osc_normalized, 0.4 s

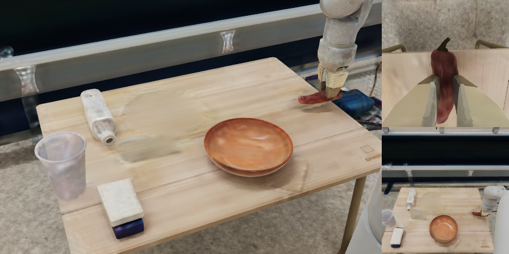R 563 -323 45, -1 0 -100, -100 7 1, 26. Camera -232 442 665, 75 -33 -58, -40 -92 0

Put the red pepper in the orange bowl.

[-0.002, 0.003, 0.037, 0.000, 0.000, 0.000, 1.00]
